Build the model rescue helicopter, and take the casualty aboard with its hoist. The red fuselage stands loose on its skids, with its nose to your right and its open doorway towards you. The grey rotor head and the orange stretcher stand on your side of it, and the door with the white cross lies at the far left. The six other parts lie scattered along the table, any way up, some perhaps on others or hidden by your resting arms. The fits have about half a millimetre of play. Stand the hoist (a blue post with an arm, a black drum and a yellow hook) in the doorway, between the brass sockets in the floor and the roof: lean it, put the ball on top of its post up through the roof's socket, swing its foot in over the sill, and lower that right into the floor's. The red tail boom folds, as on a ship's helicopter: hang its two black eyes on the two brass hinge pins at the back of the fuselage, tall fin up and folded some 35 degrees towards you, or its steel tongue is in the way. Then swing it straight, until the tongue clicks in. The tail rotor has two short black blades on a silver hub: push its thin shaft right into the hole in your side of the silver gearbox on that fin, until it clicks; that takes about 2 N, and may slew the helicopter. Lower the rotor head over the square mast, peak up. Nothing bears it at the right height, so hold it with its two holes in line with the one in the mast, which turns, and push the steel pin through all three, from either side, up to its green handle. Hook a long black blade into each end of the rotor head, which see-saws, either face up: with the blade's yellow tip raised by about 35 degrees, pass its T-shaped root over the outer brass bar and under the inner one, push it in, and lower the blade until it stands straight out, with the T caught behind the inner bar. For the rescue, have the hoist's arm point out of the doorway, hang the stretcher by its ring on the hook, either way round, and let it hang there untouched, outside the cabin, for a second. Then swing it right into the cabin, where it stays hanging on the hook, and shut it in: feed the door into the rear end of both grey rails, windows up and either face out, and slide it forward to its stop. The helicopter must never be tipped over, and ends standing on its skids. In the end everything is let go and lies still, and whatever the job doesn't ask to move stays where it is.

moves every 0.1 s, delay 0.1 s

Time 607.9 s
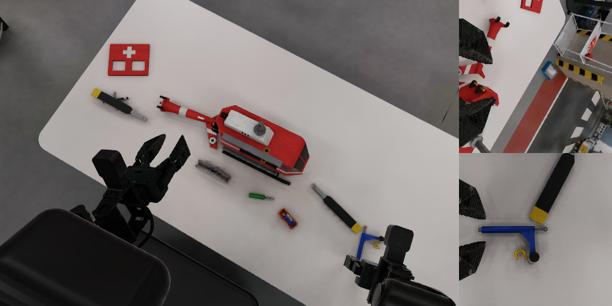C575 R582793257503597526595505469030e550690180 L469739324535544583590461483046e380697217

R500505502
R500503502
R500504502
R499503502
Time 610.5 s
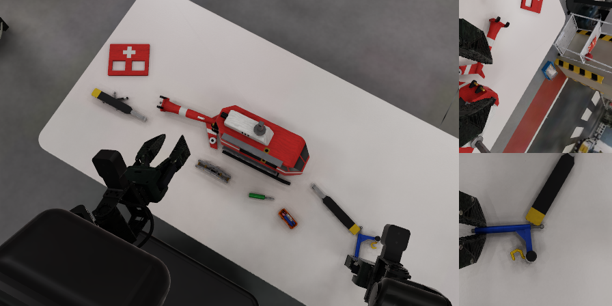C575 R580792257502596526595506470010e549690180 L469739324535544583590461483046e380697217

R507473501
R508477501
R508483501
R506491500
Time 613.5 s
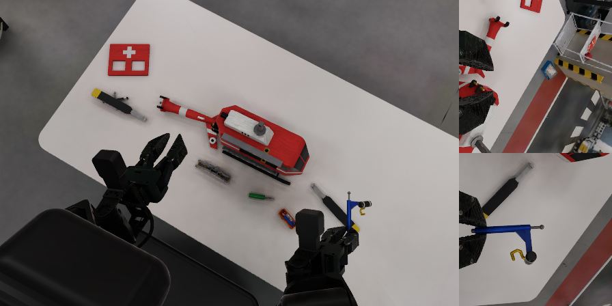C575 R566759275559564549579442480010e535695169 L470739324535544583590461483028e370700232

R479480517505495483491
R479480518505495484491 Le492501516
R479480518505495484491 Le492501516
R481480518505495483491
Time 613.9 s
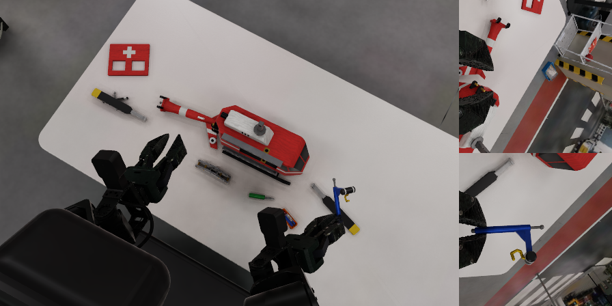C575 R560750282570543557563425480010e533697172 L469739324535544583590461483028e368701234

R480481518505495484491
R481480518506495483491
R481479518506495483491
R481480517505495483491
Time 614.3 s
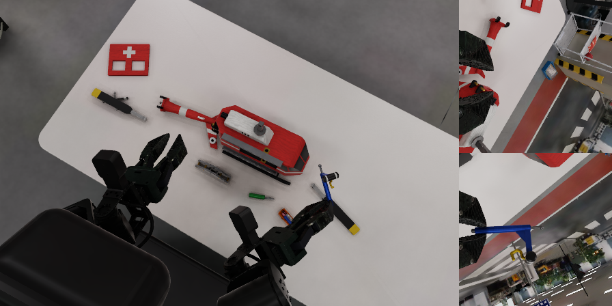C575 R553741288574520565543413477010e532700178 L469739324535544583590461483028e368701236

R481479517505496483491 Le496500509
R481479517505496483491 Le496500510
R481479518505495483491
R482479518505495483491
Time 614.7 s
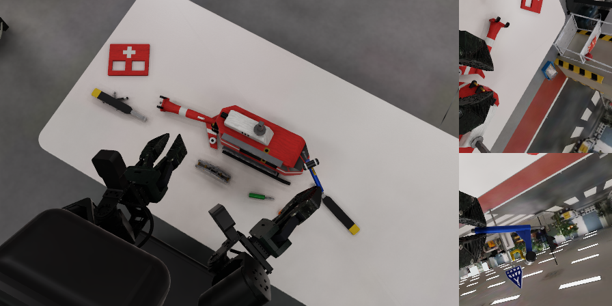C575 R546732295572496570521406472010e531703185 L469739324535544583590461483028e367701238

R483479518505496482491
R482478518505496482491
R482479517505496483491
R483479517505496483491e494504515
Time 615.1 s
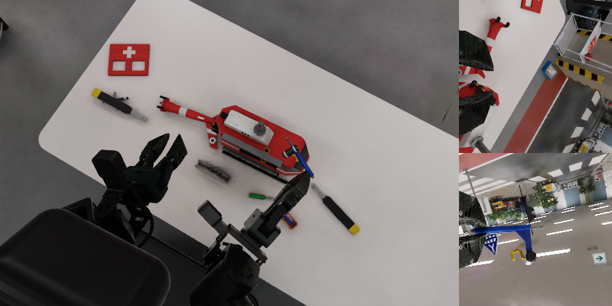C575 R540723301563473573499406466010e530704192 L469739324535544583590461483028e367701238

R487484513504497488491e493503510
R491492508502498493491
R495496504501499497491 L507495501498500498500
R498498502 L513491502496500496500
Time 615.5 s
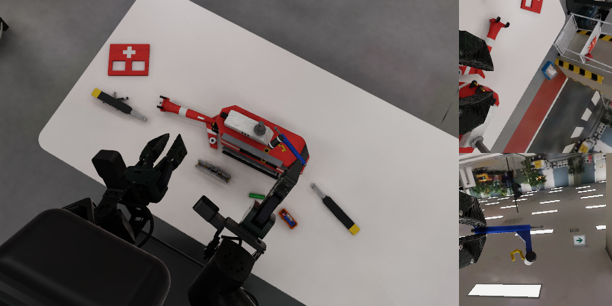C575 R536719305557463573488408463010e529705196 L470739324535545582590460484028e368702239

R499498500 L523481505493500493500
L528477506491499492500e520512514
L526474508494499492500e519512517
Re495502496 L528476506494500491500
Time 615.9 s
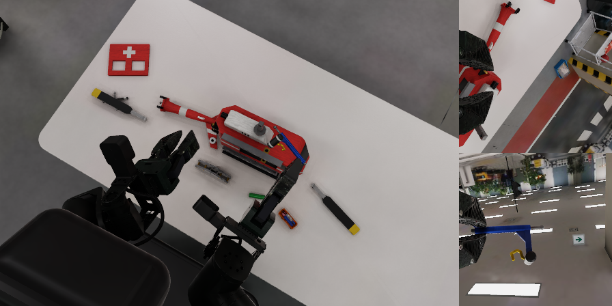C575 R536719305557463573488408463010e528705196 L479732325539551577586450490028e375705242

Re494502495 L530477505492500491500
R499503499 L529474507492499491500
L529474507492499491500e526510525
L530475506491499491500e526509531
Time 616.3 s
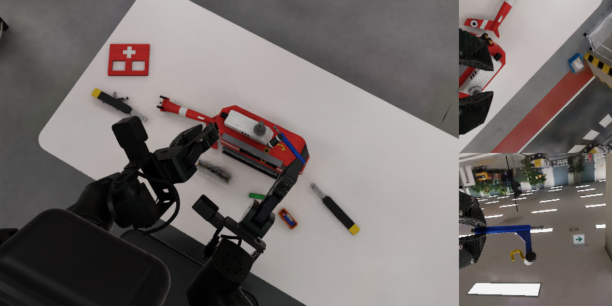C575 R536718305557463573488408463010e527706195 L491725326545556570579439499028e385709247

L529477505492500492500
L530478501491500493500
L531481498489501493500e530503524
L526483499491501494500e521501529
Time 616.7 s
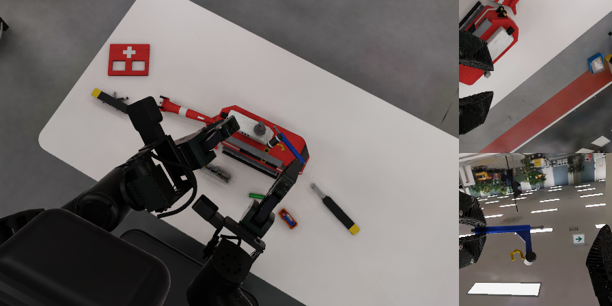C575 R536718305557463573488408463010e527706195 L503718325551562560572432509028e396712255

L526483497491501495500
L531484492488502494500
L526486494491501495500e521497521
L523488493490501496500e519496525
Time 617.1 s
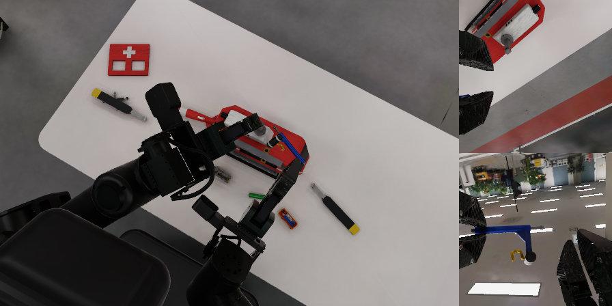C575 R536718305557463573488408463010e527706195 L514712323556566549568429519028e407711263

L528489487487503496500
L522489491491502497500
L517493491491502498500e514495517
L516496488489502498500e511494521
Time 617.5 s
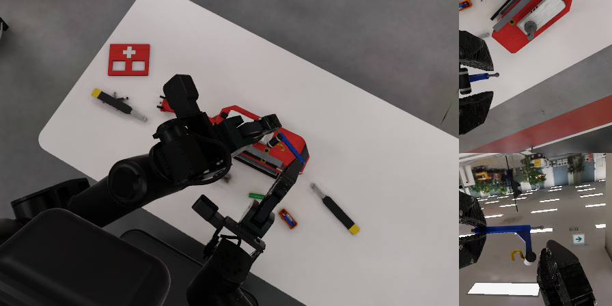C575 R536718305557463573488408463010e527706195 L522710317561571535566430528028e414710269

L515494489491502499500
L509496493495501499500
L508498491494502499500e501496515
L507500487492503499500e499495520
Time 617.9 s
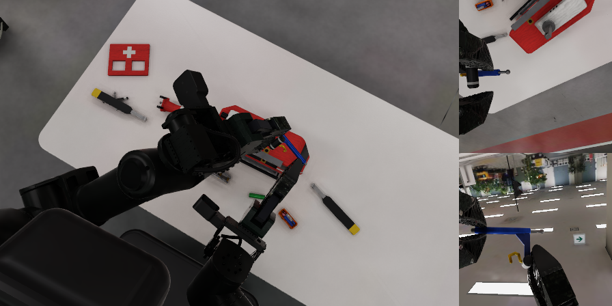C575 R536719305557463573487408463010e527706195 L525709315561574527565433536028e417708274

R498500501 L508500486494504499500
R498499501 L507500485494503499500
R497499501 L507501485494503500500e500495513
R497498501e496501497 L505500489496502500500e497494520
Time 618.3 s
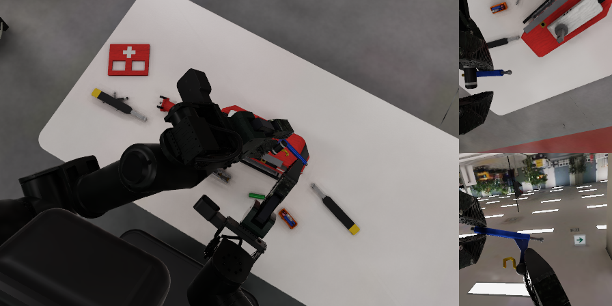C575 R537719305558463573487408463011e527706195 L527710311562576518566436540028e417707279

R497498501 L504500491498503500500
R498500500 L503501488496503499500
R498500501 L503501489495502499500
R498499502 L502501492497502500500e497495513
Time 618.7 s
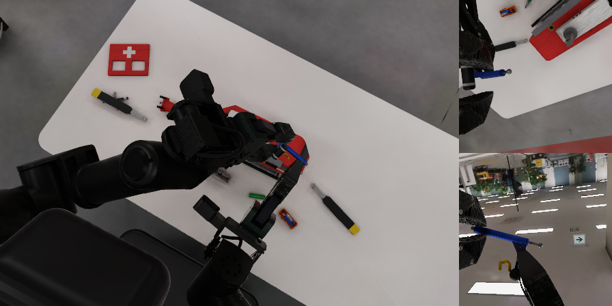C575 R536719304557463573487408463012e526706194 L527710309562577515567438542028e416705284

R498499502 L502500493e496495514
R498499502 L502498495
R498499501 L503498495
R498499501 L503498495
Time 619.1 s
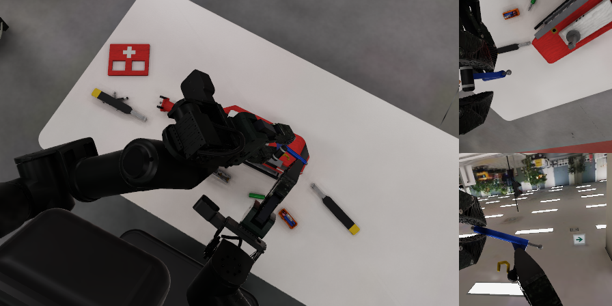C575 R536719305557463573487408463012e526706194 L527711309562577513567439542028e415704287

R498499501 L502498496
R498499501 L502498496
R498499501 L502498496
R498499501 L502498496
R498499501 L502498496
R498499501 L502498496
R498499501 L502498496
R498499501 L502498496
R498499501 L502498496
R498499501 L502498496
R498499501 L501499498
R498499501 L500499499
R498499501 L498501502
L497502504e487491522
L497501504e487488527
L496500506
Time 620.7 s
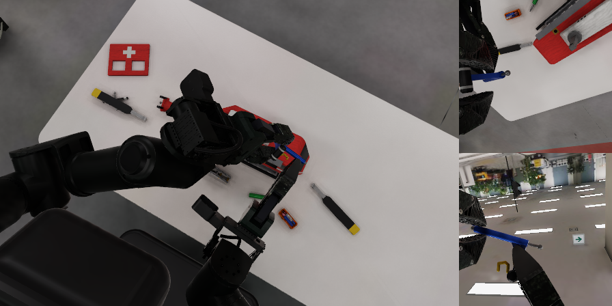C575 R535718305557463573488408462012e526706194 L527712309562577512568439542028e413702290

L496500507
L496501507e490491517
L497500507e490488521
L497499507
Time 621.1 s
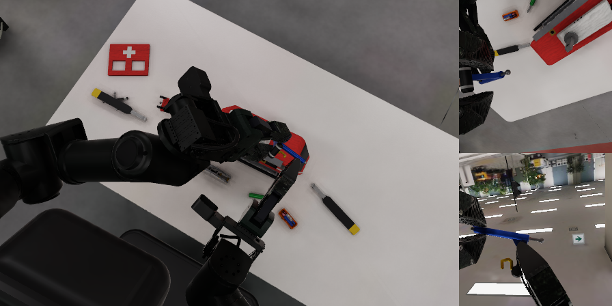C575 R535718305557463573488408462010e526706194 L526712311562577512568439542028e410700295

L498499505501499500526
L498500503500499500526e496496506
L499500502500499500520e497496506
L499499503501500500508
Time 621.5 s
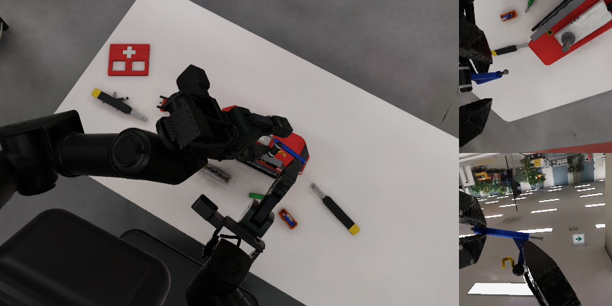C575 R536718305557463573488408463010e526706194 L525712311562577512567439542052e409698298

L499499502
L499499503
L500499502
hold
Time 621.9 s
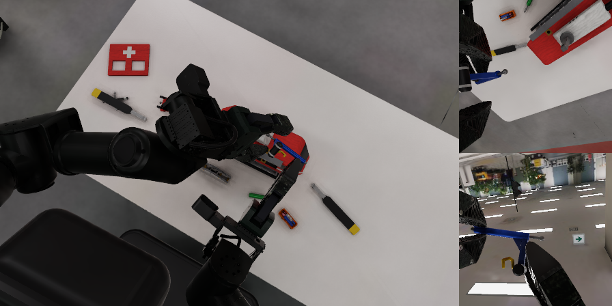C575 R536718305557463573488408463010e526706194 L525712312562577512567439541054e408698299

hold
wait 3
R501501499500501499490 L501501499
R501501499500502499490 L503501497
R501500498499505499490 L506502494500498500500
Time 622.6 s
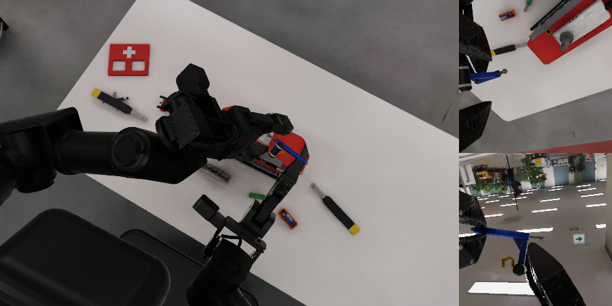C575 R537719305558462573486408463010e525706195 L525712311562577513567439541054e409697300

R501500497499508498490 L508502492e508492509
R501501497499509498490 L509503488500499501500e509489513
R501501497499509498490 L508501492
R501500497499508498490 L509502490501499500500
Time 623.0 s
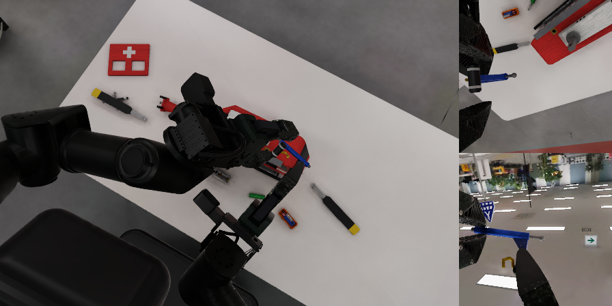C575 R538719303565462566479408468010e520708197 L529713308562577514566439543054e412695302

R501500498499507499490 L508503492
R500500499500505499490 L506503492e508490510
R499500500500503499490e486503501 L504503494500499501500e508487514
R499500499e488502499 L504500497
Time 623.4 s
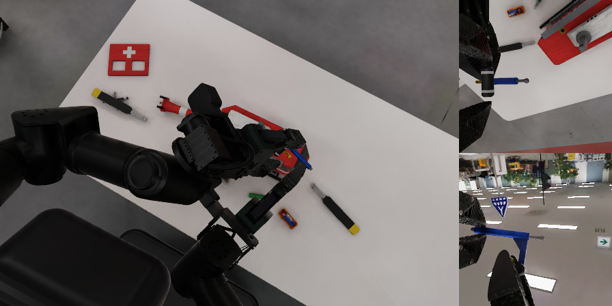C575 R539719302569461561474408470010e515709199 L531714305561577516566439544054e415694302

R498502498500502501490 L506500494
R499502499 L504501496
R498500501 L504501497500499501500e507489509
L504501497e508487512
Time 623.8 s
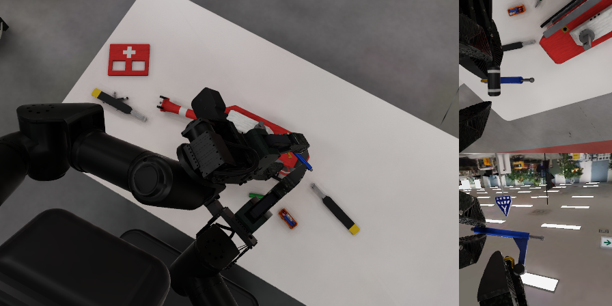C575 R539720302570461560474408471010e512710199 L533715303561578516566440545054e418692304

R498499501 L503498499
hold
hold
hold
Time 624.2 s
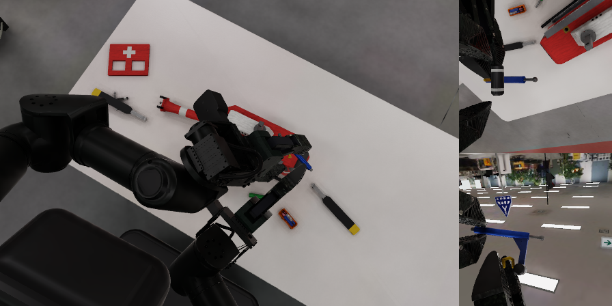C575 R539720302570461560474408471010e512710199 L533714303561578516566439544054e419689307

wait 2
L501503501500500500495
L502505502500500500495
L503507502500500500483
L504508503500500500486e501495505
L504507502499500500490e501494506
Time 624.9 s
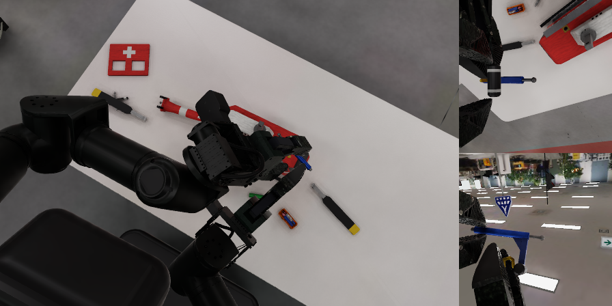C575 R539719302570461560474408471010e512710199 L535717303561578516566440545040e419689306

L503505504500499500487
L504506503500499500489
L504507501500500500492
L503506501500501500494
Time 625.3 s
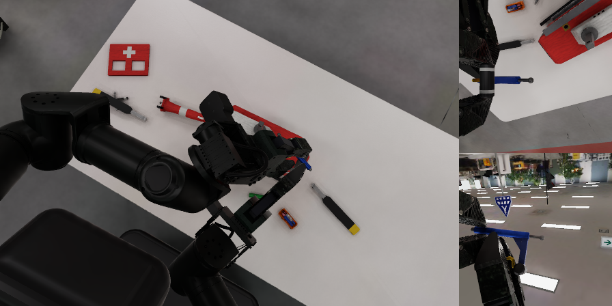C575 R539719302570461560474408471010e512710199 L536719305561578517565439545029e420688307

L502504501e501496504
L501501501500499500473e501495504
L500499502501499500474
L500500500500500500483
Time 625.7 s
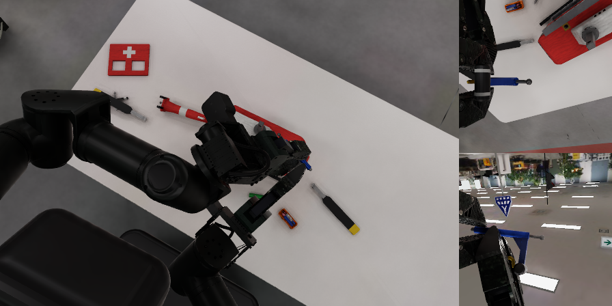C575 R539719302570461560474408471010e512710199 L537720305561578517565440546010e420687308

L500500499500501500491
L500500499500501500491
L500500499500500500491
hold
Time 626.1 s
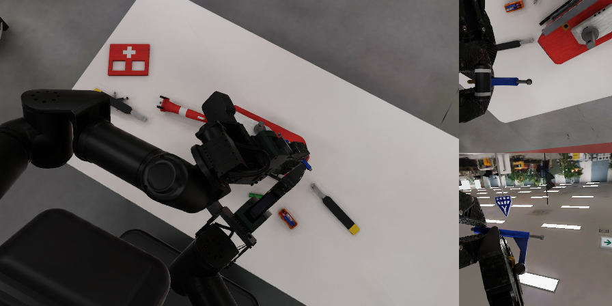C575 R539719302570461560474408471010e512710199 L537720305561578517565439545010e420687308

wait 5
R500500500500500500514
R500500500500500500512
R500500500500500500510
hold
hold
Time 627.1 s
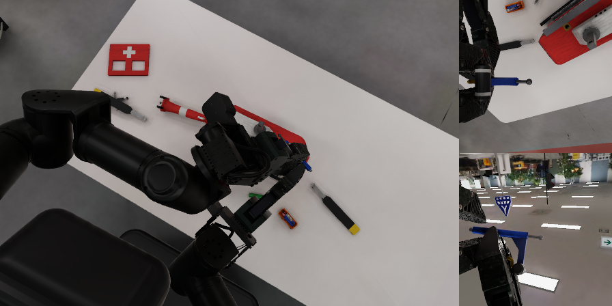C575 R539719302570461560474408471020e512710199 L537720304561578516566440545010e420687308

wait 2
R499501499
R498502497
R492505493
R488509489
R487511487
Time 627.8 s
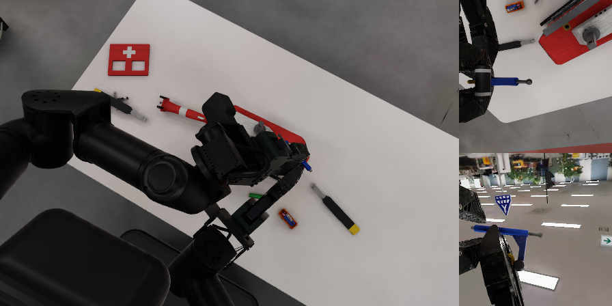C575 R536720300570460560474408470020e510710198 L537720304561578516566440545010e420687308

R489510488
R491508491
R493506493e487501492
R494505493e487500492
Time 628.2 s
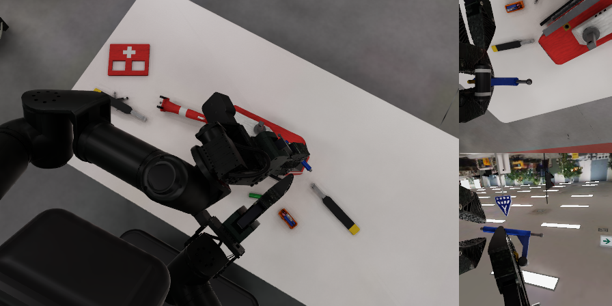C575 R532722297569460560473409469020e507710195 L537720304561578516566440545010e420687308

R496508494
R497506495
R496504495
R495505494
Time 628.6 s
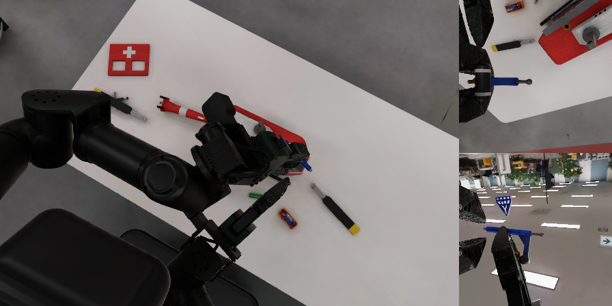C575 R530724295570461560474408470020e504710194 L537720304561578516566440545010e420687308

R496505495
R499503497
R501502499
R501502499
